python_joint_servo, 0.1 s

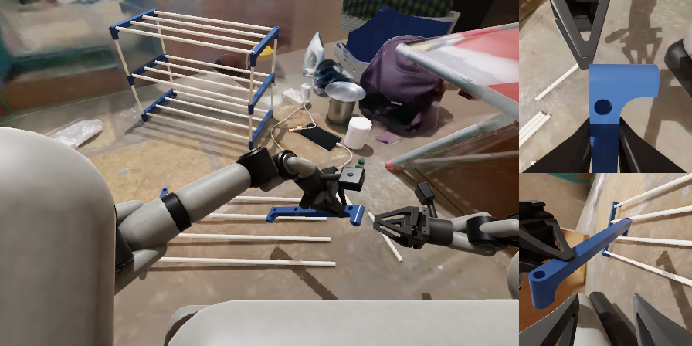R joints 24 45 27 -114 66 72 -54, 396 -223 238, 35 91 -24, 20 -32 -93, 44. L joints -24 25 -50 -108 -11 15 -66, 410 -131 267, -22 -70 -68, -88 44 -16, 20. Torso joints 11. Base. Camera 65 60 747, 69 -1 -72, 0 -100 1
right.servo_j([0.424, 0.783, 0.476, -1.996, 1.157, 1.255, -0.944])
right.gripper.move(0.044)
left.servo_j([-0.427, 0.440, -0.870, -1.881, -0.194, 0.257, -1.153])
left.gripper.move(0.020)
torso.move(0.011)
base.move(0.000, 0.000, 0.000)

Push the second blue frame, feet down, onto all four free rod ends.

right.servo_j([0.399, 0.768, 0.464, -1.998, 1.186, 1.276, -0.872])
right.gripper.move(0.045)
left.servo_j([-0.459, 0.442, -0.973, -1.899, -0.338, 0.223, -1.120])
left.gripper.move(0.000)
